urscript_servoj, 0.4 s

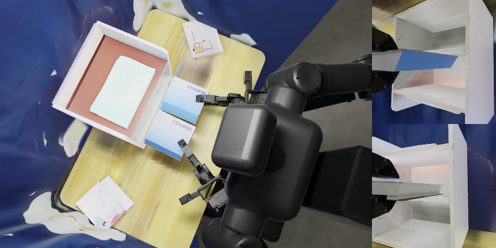R joints 68 -29 11 -135 -96 -14 29, 236 -167 208, 95 30 -4, -4 0 -100, 26. L joints 55 22 -24 -132 80 0 -17, 229 13 208, 84 -54 -4, 4 0 100, 28. Camera 169 116 1287, 7 -16 -98, -92 -39 0
servoj([1.1910, -0.5023, 0.1995, -2.3631, -1.6742, -0.2387, 0.5100]) # right
rq_move(194) # right
servoj([0.9641, 0.3918, -0.4254, -2.3029, 1.3954, -0.0018, -0.3030]) # left
rq_move(190) # left

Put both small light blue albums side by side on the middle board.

servoj([1.1420, -0.5031, 0.1948, -2.3611, -1.6895, -0.2309, 0.4688]) # right
rq_move(236) # right
servoj([0.9147, 0.3815, -0.4202, -2.2981, 1.4176, 0.0147, -0.2683]) # left
rq_move(214) # left
